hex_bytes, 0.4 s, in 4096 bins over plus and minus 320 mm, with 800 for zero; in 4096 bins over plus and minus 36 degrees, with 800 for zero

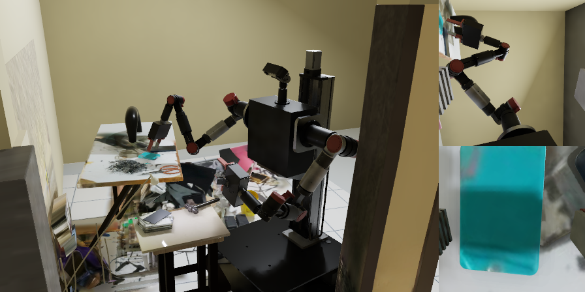R -369 744 2008, -39 92 -4, 35 19 92, 70. L 0 607 1406, -53 -26 81, 14 -97 -22, 70. Base. Head -12 53. Camera 904, 0 34 94, 100 0 0

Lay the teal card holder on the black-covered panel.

7FF7F18298087FD7E4000800800800800800800000800800800800800
